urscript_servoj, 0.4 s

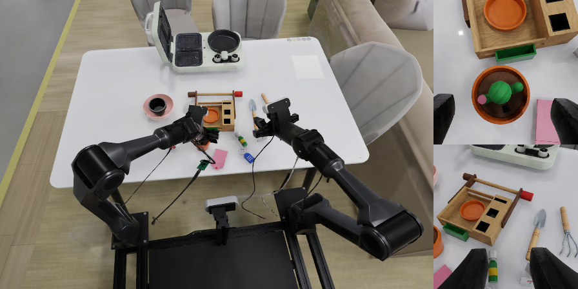R joints 23 53 -36 -1 18 1, 280 -181 223, 79 31 -53, 37 -93 0, 33. L joints -47 94 -63 25 39 -49, 300 35 119, 48 -14 -87, -29 -96 0, 83. Camera -188 3 885, 50 -3 -87, -7 -100 -1
servoj([0.4058, 0.9188, -0.6218, -0.0111, 0.3120, 0.0147]) # right
rq_move(155) # right
servoj([-0.8233, 1.6453, -1.0996, 0.4337, 0.6781, -0.8496]) # left
rq_move(1) # left

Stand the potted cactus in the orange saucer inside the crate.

rq_move(154) # right
servoj([-0.8413, 1.6572, -1.0332, 0.5085, 0.6282, -0.9731]) # left
